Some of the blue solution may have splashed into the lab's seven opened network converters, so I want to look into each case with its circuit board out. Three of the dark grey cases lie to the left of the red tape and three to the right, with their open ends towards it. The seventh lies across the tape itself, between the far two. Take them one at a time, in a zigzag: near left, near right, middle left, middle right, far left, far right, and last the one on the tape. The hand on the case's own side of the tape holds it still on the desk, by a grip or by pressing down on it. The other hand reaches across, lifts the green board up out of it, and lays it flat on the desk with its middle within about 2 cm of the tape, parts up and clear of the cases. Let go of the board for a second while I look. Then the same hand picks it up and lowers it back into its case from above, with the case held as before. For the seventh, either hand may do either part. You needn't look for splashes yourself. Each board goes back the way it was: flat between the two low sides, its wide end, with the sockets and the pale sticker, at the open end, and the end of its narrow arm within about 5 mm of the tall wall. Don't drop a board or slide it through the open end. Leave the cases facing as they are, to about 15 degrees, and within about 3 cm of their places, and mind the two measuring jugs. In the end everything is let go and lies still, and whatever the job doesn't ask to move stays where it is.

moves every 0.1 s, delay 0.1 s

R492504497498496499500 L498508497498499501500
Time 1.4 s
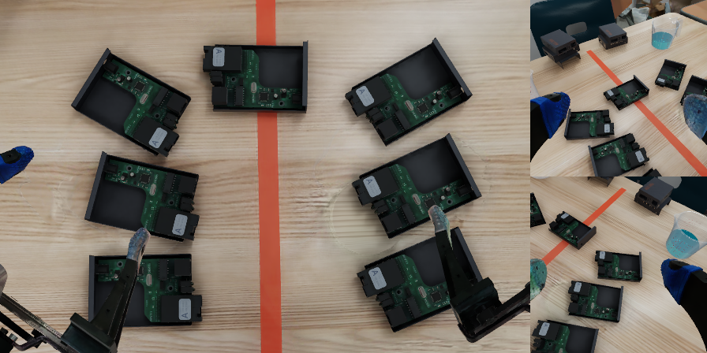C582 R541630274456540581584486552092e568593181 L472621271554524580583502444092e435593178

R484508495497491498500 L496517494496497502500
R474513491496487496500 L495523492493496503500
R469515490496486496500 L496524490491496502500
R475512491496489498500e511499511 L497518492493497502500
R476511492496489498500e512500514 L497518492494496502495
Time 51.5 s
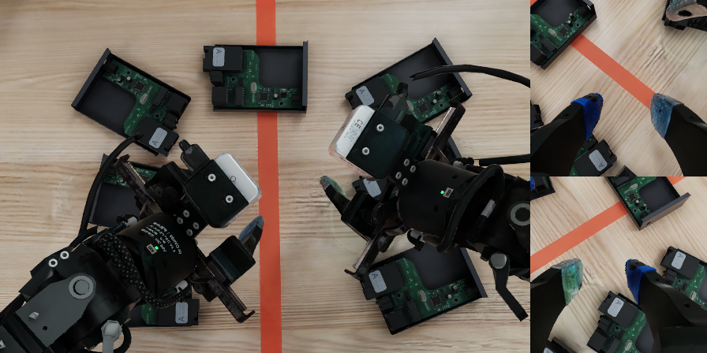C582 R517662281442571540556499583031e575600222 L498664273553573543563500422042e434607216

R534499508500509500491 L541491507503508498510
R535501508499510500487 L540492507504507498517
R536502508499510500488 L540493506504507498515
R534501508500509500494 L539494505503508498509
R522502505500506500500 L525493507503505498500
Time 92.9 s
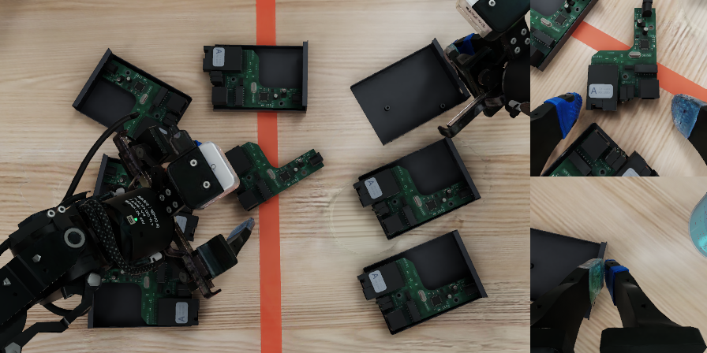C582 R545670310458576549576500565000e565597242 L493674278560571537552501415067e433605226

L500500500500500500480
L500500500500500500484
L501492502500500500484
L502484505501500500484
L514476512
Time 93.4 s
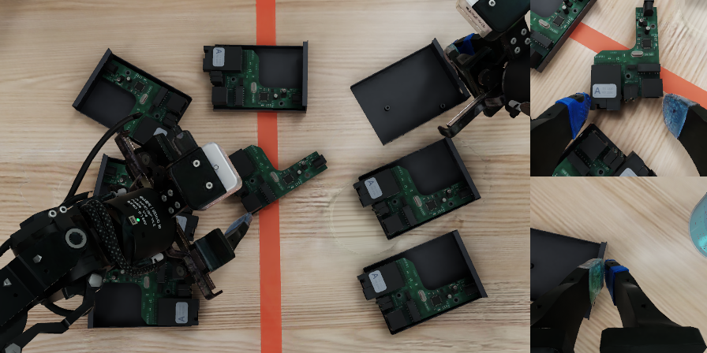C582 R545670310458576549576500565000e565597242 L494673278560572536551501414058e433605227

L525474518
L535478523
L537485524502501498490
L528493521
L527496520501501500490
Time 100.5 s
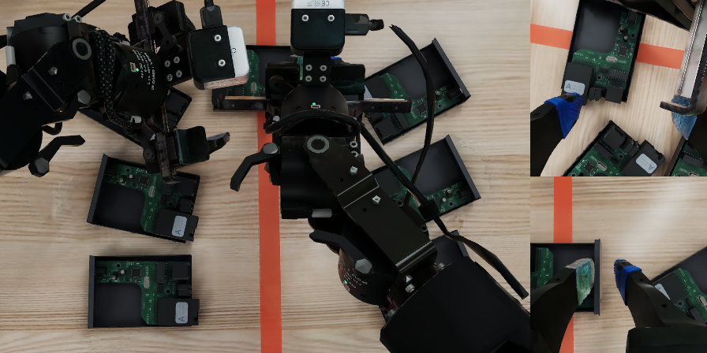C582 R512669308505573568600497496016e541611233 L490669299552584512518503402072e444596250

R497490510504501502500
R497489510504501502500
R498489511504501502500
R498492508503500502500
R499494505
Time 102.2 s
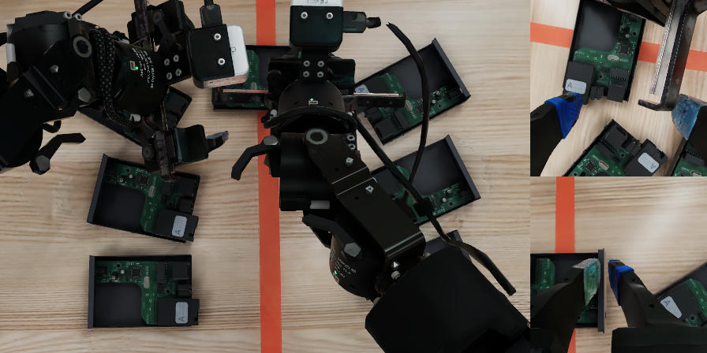C582 R511671311503570571600500496004e538610234 L490669299552585512518503402072e444596251

R500502498
R499503494500496499500
R499504489499493499500
R499504488499491499500
R498503489499491499500
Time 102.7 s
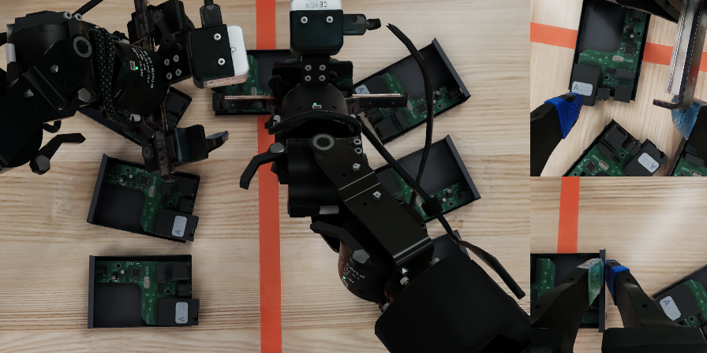C582 R511671310499570571600500502001e540610233 L490669299552585512518503402072e445596251

R498503491499491499500 L500504500499500499500
R498503492499493500500 L500507499498501499500
R499503492499495500500 L497509499
R499503493499496499500 L496507500
R499503495 L498507501499500501500
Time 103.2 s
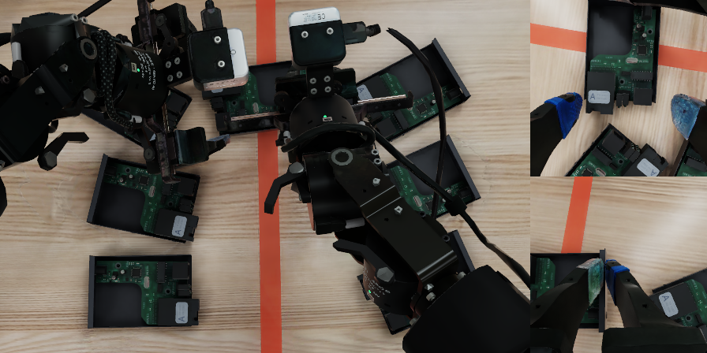C582 R510671308491570571599500513001e544611232 L490671298553584510517501401072e447595253

R500503496 L499508501
R500503496 L498508501
R500503496 L498506501
R500503496 L498504500
R500503497 L499502499
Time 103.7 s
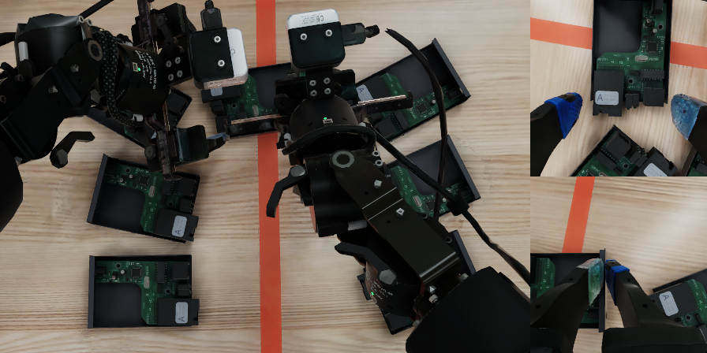C582 R510671307490570571599499514001e545611231 L490673300553584511517501402072e451596253

R500503497 L499502499
R500502497 L499502499
R500502498 L499502499
hold
hold
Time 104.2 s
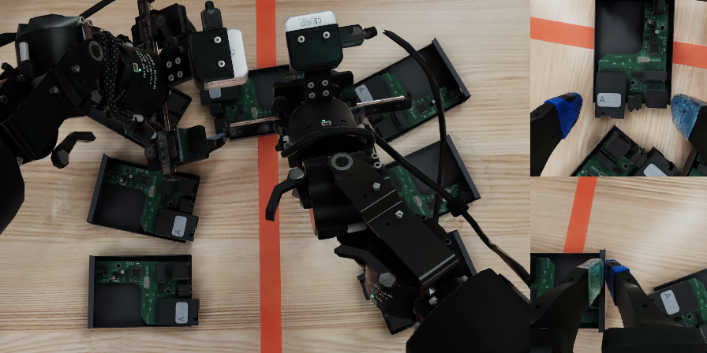C582 R510671307490570571599499515001e545611231 L490673299553584510517501402072e451596253

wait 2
L500501499500500500500
L500503499
L500502499500500500469
L500501500500500500469
L500500500500500500481
L500500500500500500484
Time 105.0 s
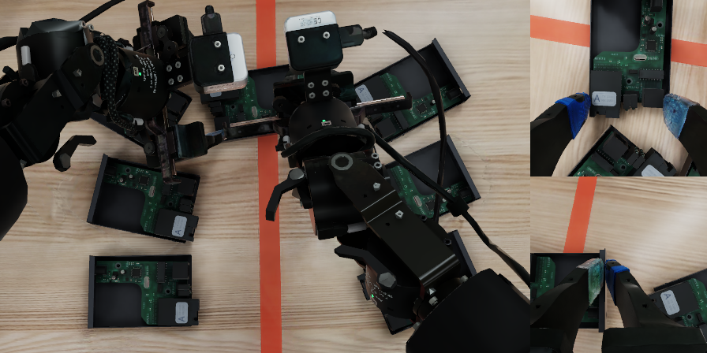C582 R510671307490570571599499515001e545611231 L490674299553584510517501401058e451596253

L496497500500500500483
L493493499500500501484
L491486500
L493480501
L495483490501500498490
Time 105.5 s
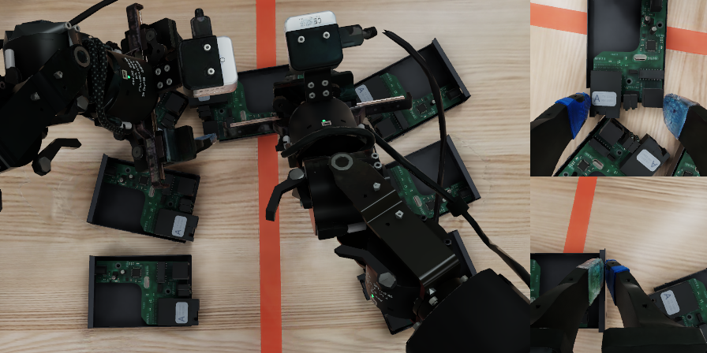C582 R510671307490570571599499515001e545611231 L487672297551586509517501401058e445595252

L494488480
L504495472501499498490
L515499468e485513475
L520498475500500498490e494515479
L517500481
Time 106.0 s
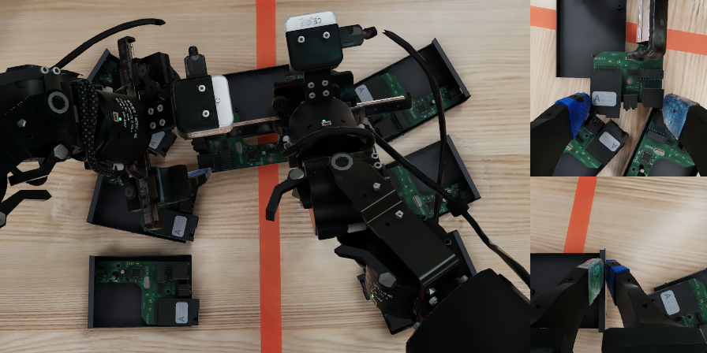C582 R510671307490570571599499515001e545611231 L488669287551585511517502402058e434596245

L510503484
L509503486
L509503487
L506503490500499501490e501508490
L505504493e503509490
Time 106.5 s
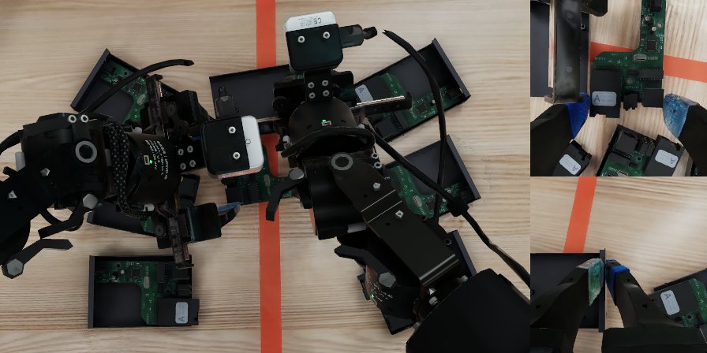C582 R510671307490570571599499515001e545611231 L493671280551585512519502402058e434599240

L505504496
L505504498
L502505498
L503506498
L502505499501499499490
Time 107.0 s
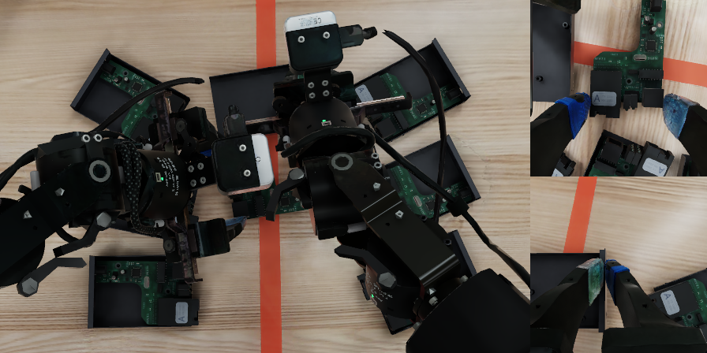C582 R510671307490570571599499515001e545611231 L494673277551585512519502402058e435602237

L502502499501499499515
L501500500500500500515
L500500500500500500512
hold
hold
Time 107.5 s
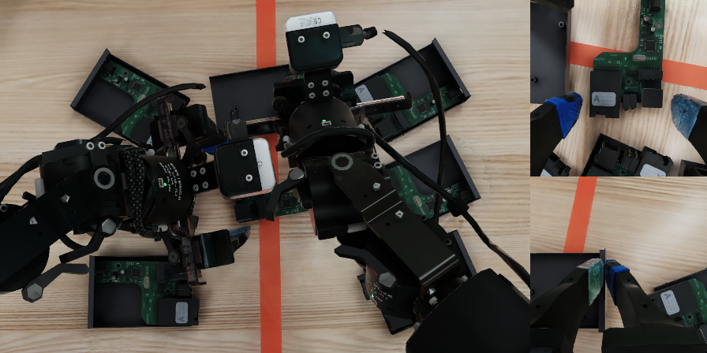C582 R510671307490570571599499515001e545611231 L495674277551585512520503402072e436602237

hold
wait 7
L500500501500500500469
L500500500500500500469
L500500500500500500480
L500500500500500500484
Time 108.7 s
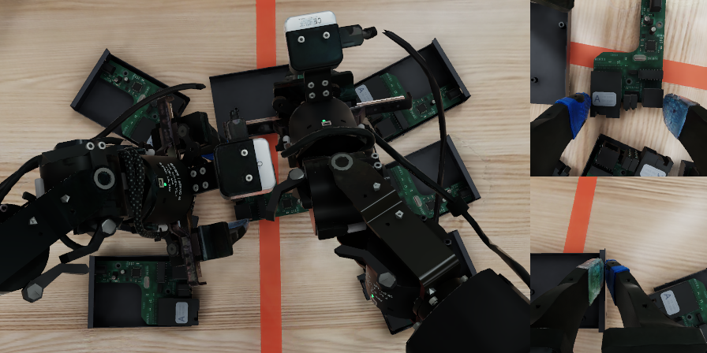C582 R510671307490570571599499515001e545611231 L495674277551585512520503402058e436602237

L495496504500500500484
L490492508501500500484
L488490520502499501490
L490487532504498500490
L491487538505497500490
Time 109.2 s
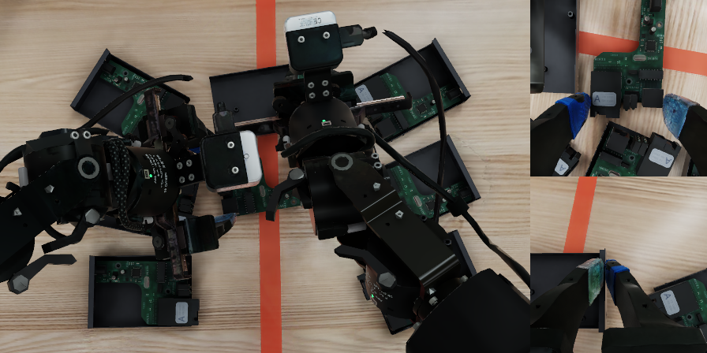C582 R510671307490570571599499515001e545611231 L491672280550585513519503402058e435601238

L491490535504498500490
L495493524
L495494520
L496495518
L496495519502499500490
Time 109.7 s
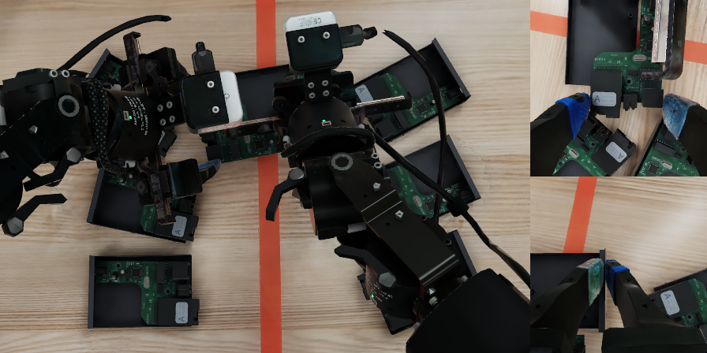C582 R510671307490570571599499515001e545611231 L488669292550585516521506402058e437599243

L497495516
L499496511
L501500507
L503503504
L505505502499501500490
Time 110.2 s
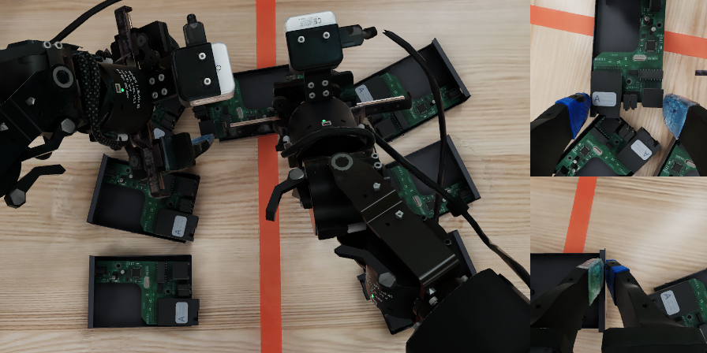C582 R510671307490570571599499515001e545611231 L487669297550585518522508403058e439598246

L505506502
L505505503499501500490
L502502502
hold
L500499502
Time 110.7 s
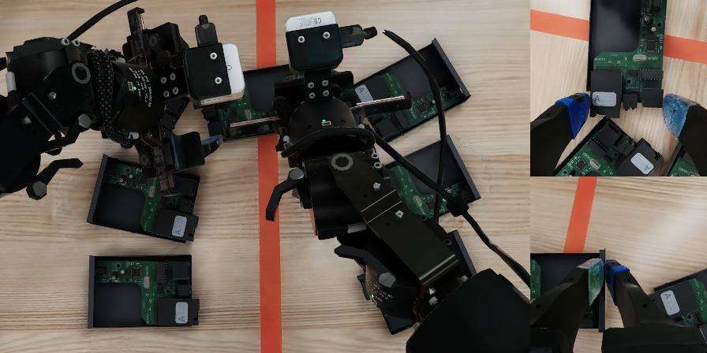C582 R510671307490570571599499515001e545611231 L488671297550585516520506402058e443599247

hold
hold
hold
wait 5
L501501501500501499490
L502502502
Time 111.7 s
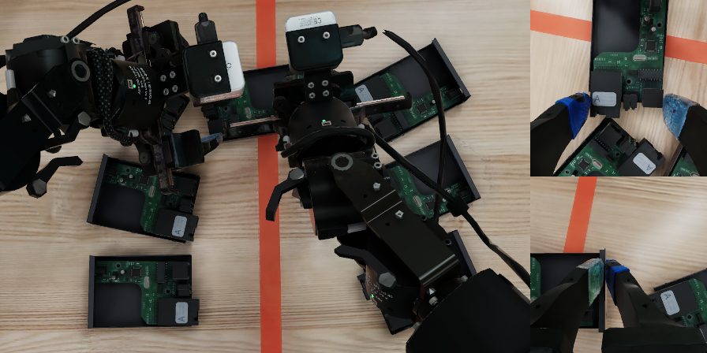C582 R510671307490570571599499515001e545611231 L489671297550585516520506402058e443598248

L502504502499501499490
L502505501
L503506501
L504506501
L503504501
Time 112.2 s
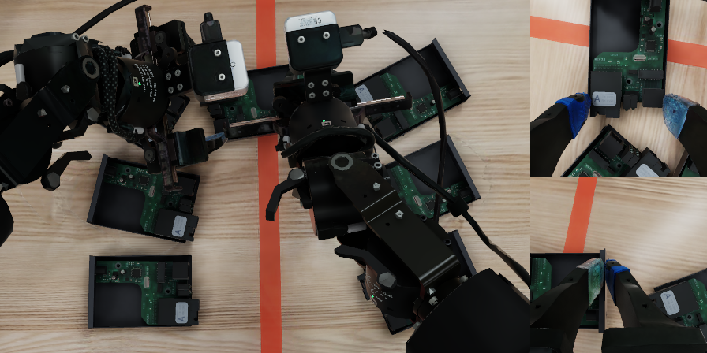C582 R510671307490570571599499515001e545611231 L490673298552584514519505402058e446599249

L500501501
L498501501
hold
hold
hold
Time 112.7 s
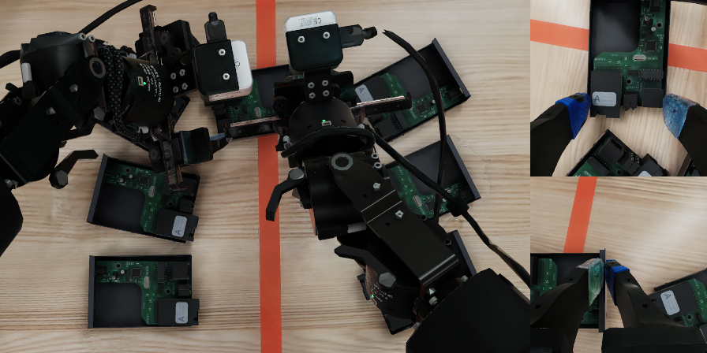C582 R510671307490570571599499515001e545611231 L491674298552584514519505402058e448599250

hold
R501500499499500500518 L499500500500500500515
R501500499499500500518 L499500500499500500515
R500498501501500500513 L500500500499500500512
R499495504
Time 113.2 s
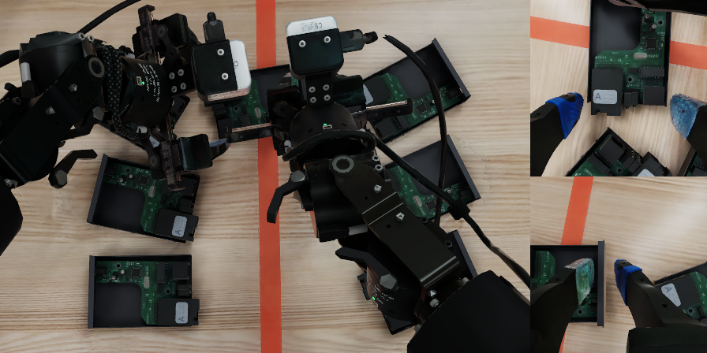C582 R510673306490572569599499515017e545611231 L490674298552585514519505402071e447599249

R500487504 L499491498
R501481503 L495484497
R504472496502501500525 L493476488500500500507
R507468489501501500525 L493472478500500500507
R510471481501500501540 L496472477500500498511
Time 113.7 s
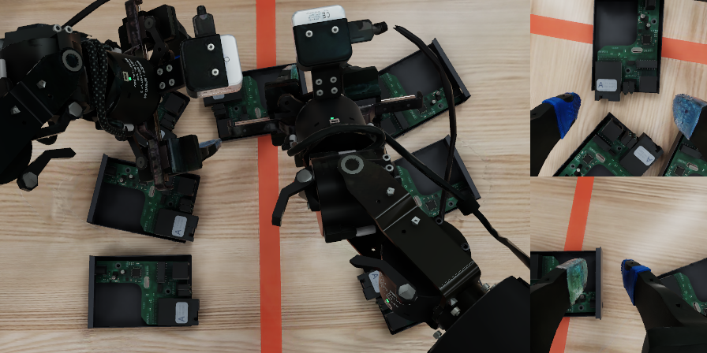C582 R512666305491572569599498514034e550611229 L488667296550585514519505402076e440597247

R513473480502499501527 L496474482500500498507
R513480478501500501539e516500473 L496478487500500499510
R512483482501500501526e509501474 L497483489500500500507
R508486486501500502515 L498488490500500500504e487490497
R507489492 L498492492e490491499
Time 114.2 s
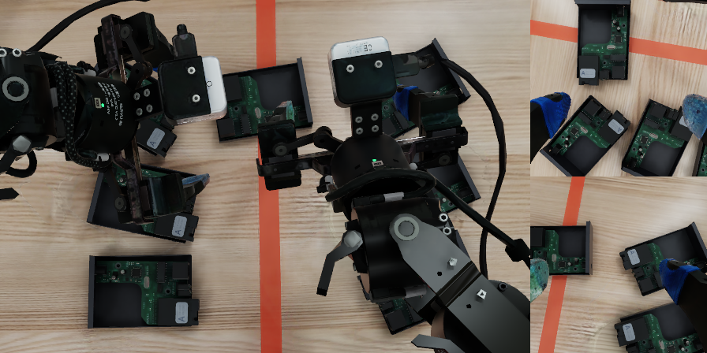C582 R518656295490571569599499515090e559610219 L486656289551585514519505402091e429594240

R506491494 L497494493
R506493494e497502486 L498492495
R507493494e495503484 L498493495
R503494494 L498494496
R501494495 L498495496
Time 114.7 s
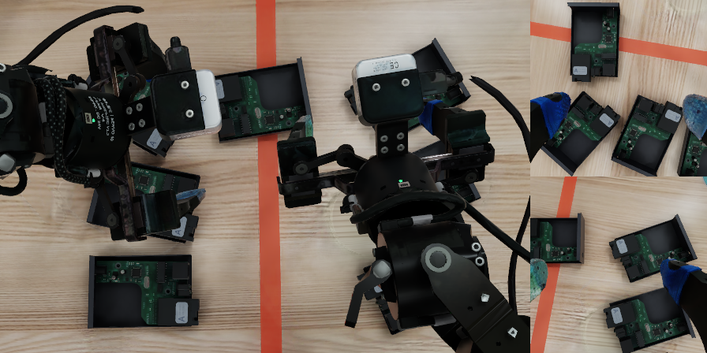C582 R521654291491571570599499514091e561610213 L486653285551585514518505402091e426592239

R503494496 L498495495
R505494496e497501489 L498495496
R504495498e493502490 L499496498
R500497500 L499498500
R499497501
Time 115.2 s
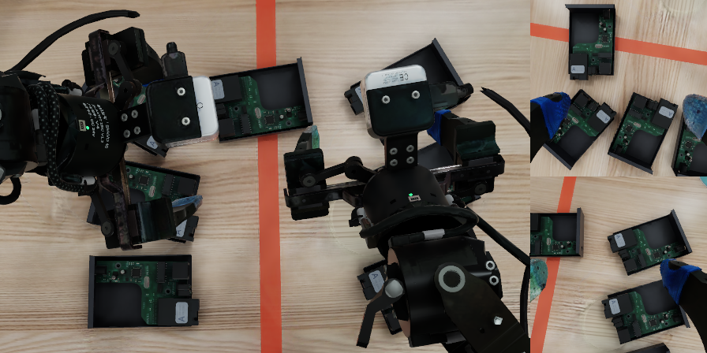C582 R523652289490571570599499515091e560610209 L485651284551585514518505402091e424590238

R500497501
R500497501
R500498501
hold
hold
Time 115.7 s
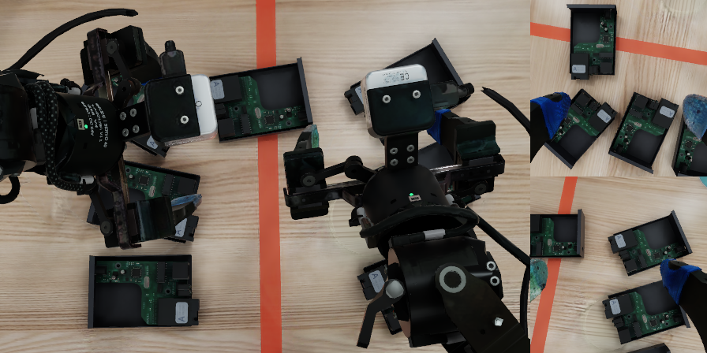C582 R523652289490571570599499514091e560610209 L485651284551585514518505402091e424590238

hold
hold
hold
hold
hold
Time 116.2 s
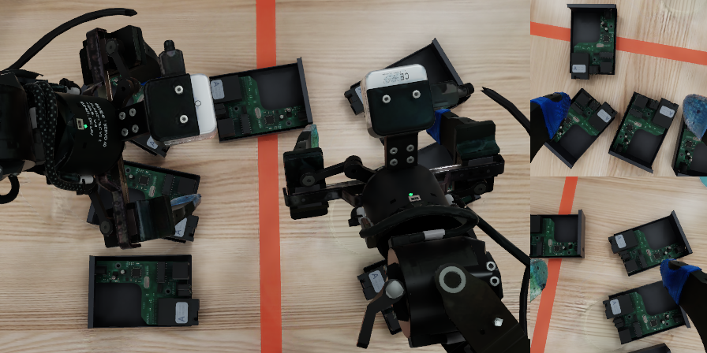C582 R523652289490571570599499514091e560610209 L485651284551585514519505402091e424590238

hold
hold
hold
hold
hold
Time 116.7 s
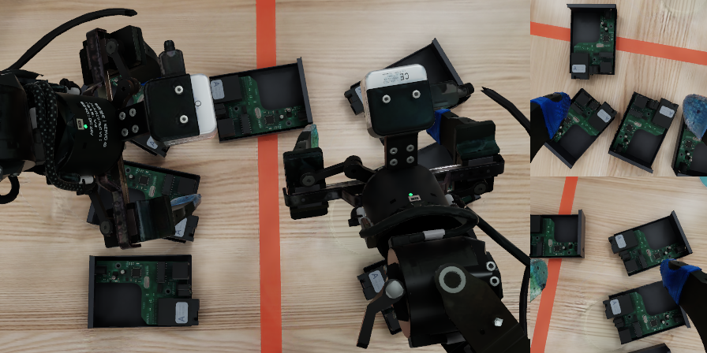C582 R523652289490571570599499514091e560610209 L485651284551585514519505402091e424590238

done
